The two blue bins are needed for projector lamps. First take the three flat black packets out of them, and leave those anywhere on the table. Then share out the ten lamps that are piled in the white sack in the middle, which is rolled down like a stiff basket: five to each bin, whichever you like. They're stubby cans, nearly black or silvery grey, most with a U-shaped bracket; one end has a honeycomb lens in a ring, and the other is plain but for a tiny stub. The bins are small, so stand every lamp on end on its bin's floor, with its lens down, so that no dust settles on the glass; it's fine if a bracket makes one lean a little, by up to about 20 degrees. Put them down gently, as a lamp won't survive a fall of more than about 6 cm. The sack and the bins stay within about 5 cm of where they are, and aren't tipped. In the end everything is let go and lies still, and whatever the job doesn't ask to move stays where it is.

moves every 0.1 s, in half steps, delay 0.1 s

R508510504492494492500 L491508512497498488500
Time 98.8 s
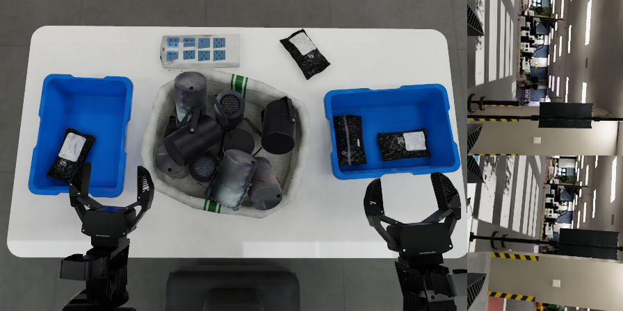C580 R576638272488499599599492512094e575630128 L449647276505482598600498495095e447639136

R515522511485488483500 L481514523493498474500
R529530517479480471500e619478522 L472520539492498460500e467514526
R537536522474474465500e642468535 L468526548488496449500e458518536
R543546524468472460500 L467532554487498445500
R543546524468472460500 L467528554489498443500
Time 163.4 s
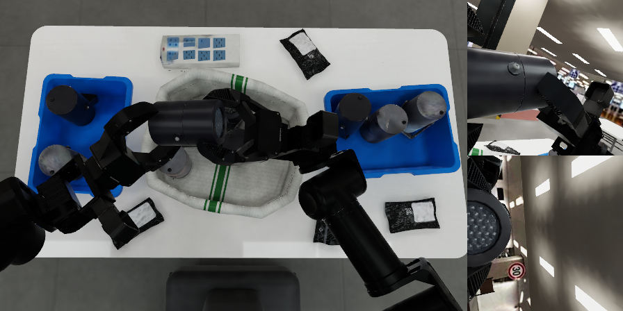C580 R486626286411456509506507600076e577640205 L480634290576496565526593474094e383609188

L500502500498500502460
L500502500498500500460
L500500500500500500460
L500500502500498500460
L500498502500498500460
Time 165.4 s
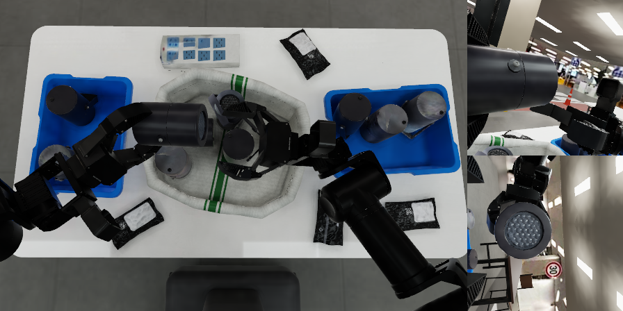C580 R489648283401486508507505600094e587636206 L470640291577507563512596475075e380604188

R457600486501496444500 L437532513511504553490
R457602486501496444500 L437534513511506555490
R457598486503494446500e483492525 L437532515511506555490
R457594486503494448500e467496528 L437532515511504553490
R459570488500496460500 L435532515511504553490
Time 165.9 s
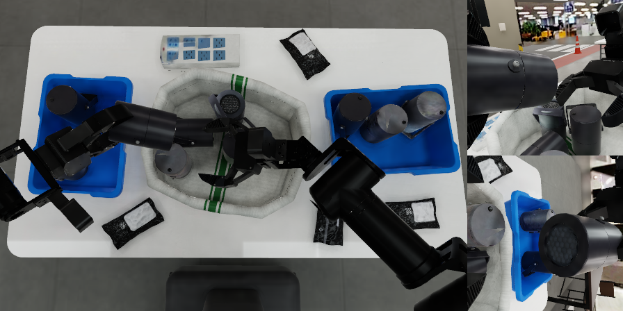C580 R477680280409542504505501600094e588632213 L452651294567541562458590486075e376594187

R468550490501496470500 L439530513509506553490
R484524497503498484500 L439530511509506553490
R492504498 L439530513511506553490
L439532511511506553490
L441532509511506553490
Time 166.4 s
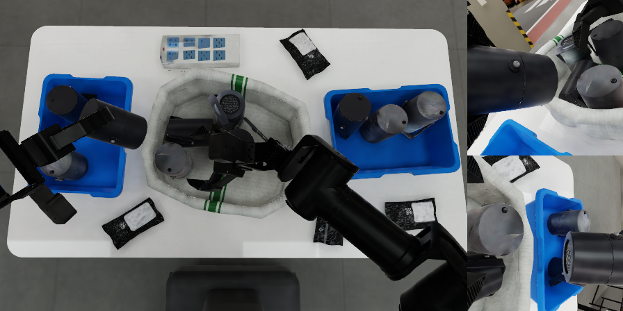C580 R473686279416554503504500600094e583632216 L437659297547562563422563496075e375590187

L441534509509506553490
L441534509509506553490
L445534509509506553490
L450534508510506551490
L462526508506506538490
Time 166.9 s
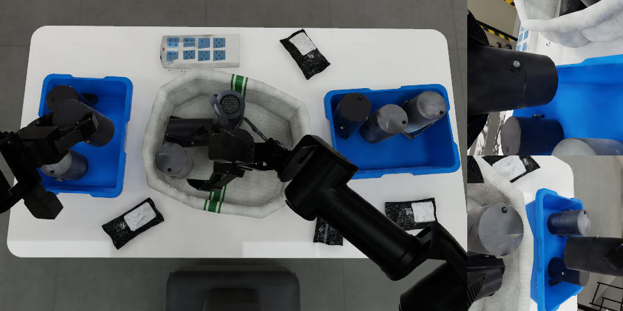C580 R473686279416554503504500600094e583632216 L419669300513571569401512505075e376592189

L472520505505504528490
L484510505503502514490
L496506500e502510496
Le502510496
hold
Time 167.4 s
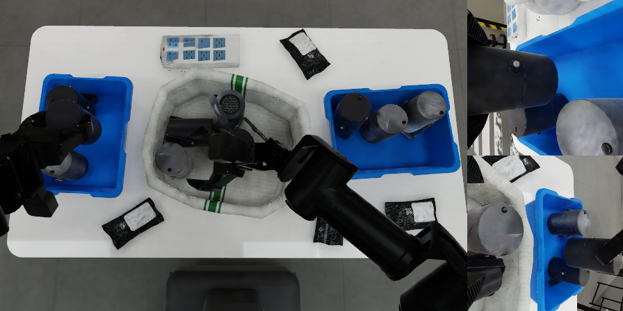C580 R473686279416554503504500600094e583632216 L415672301506571570400500508075e377594189

hold
hold
hold
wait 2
R482514503 L492524500502498498490
R462526504 L484548497
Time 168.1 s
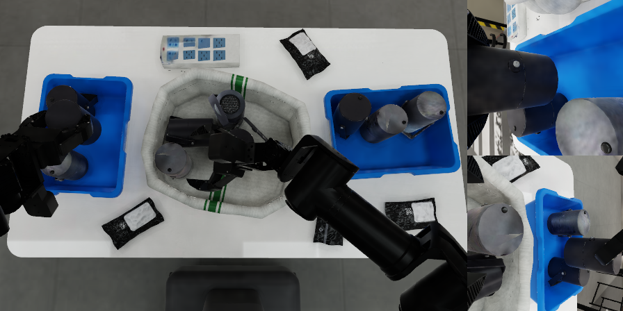C580 R473686279416554504504499600094e582632217 L415672301506571571400500508075e377595189

R456528500 L476582491
R464526500 L474596493
R472520503 L478580493
R478516501 L482560493
R480514501 L488538497
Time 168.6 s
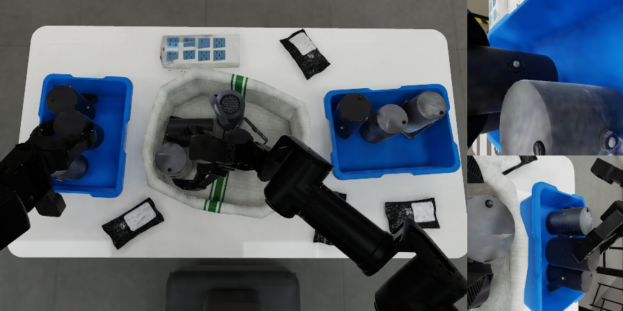C580 R464692280416554503504499600094e573633218 L410690301506570571400501507075e379602189

R480516501 L490532496
R488510501 L492528496
R496504500e501490512 L492528498
Re505490512 L496518498
R504502500 L500506496
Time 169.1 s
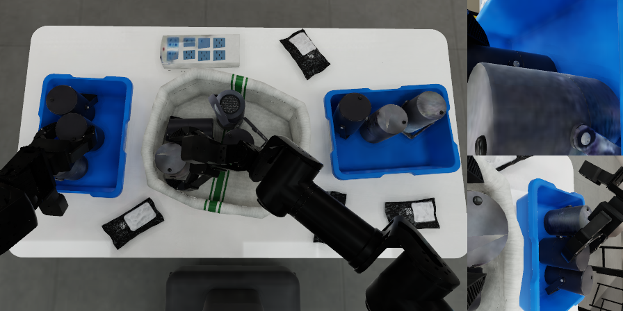C580 R460694280416554504504500600094e569633220 L408697301505570571400501507075e381606190

L500502498
hold
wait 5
R500500500498500500460 L500500498500500500514
R498500500498500500460 L500502500502500500511
R498500502500500500460 L500500500502500500509
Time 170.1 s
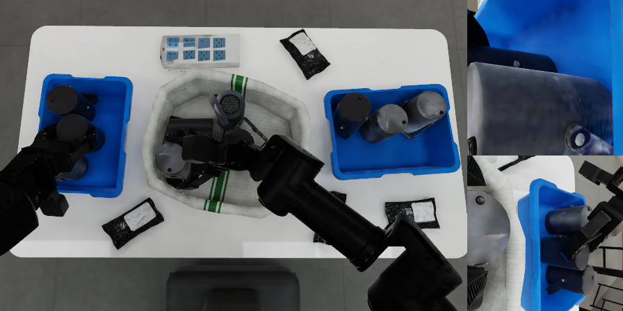C580 R461695280416554503504500600076e570632220 L407697301505570571400501507081e381606190

R500500500500500500460 L500502496
R500480500500500500460 L498490490
R500462500500500500460 L499478486
R498426504 L501464480
R500398506e539474520 L505454476
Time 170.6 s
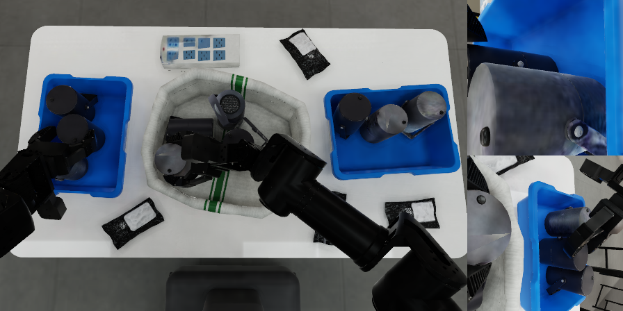C580 R461689279417556503504502600076e575631221 L407693298505570571400501507085e379603188

R520376509504506504490e559472515 L537452476498506500500
R542370510504512502490 L571452479496510500500
R574392512502520502490 L595456489496512500500
R595408515504526504490 L598460495498512502500
R617446514502532502490 L606464497498512500500
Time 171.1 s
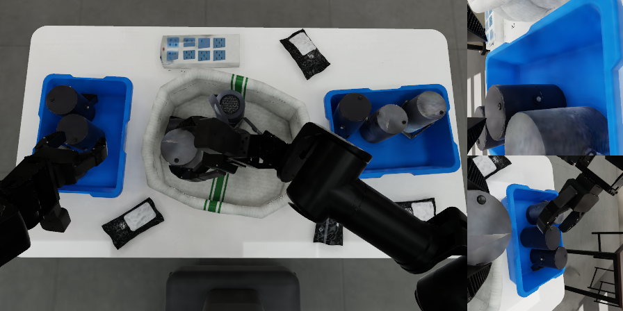C580 R473664282417555513516501599076e589626220 L421684292509573567401500513085e378598188

R624464512502534502490 L606468495496512500500
R630474512500536500490 L606476497496512500500
R632476512500536500490e566496417 L608482497498512500500
R629474514502536502490e558494415 L608488493496512500500
R630476512502536502490 L609492491496512500500e548556540
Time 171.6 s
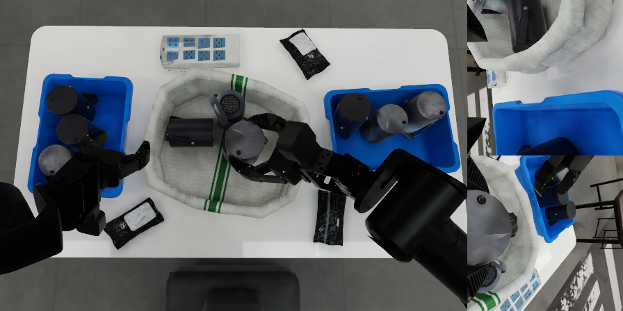C580 R507657286426555539547501588076e610623203 L447679290514577562403499523085e384607196

R631476514502536500490 L606492495496512500500e554556543
R631474516502536500490 L608492495496510500500
R633474515502536502490 L604496497496510502500
R635476515500536500490 L606504493494512500500
R635478515500536500490e523476435 L602514493494510500500
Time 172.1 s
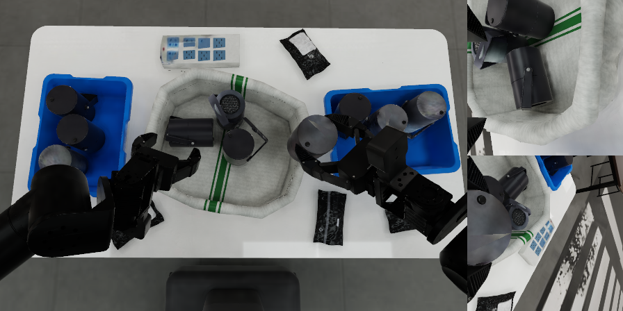C580 R544651289445555563576502565076e623616182 L478679287521580556406500534085e400620208

R633474517502536500490e513486435 L600520493494510502500
R627500514502534500490 L595522491494510502500
R622524512502532500490 L588518494496510502500
R592574506498526500490 L568516495498508502500
R564606505500518500490 L552512497498504500500
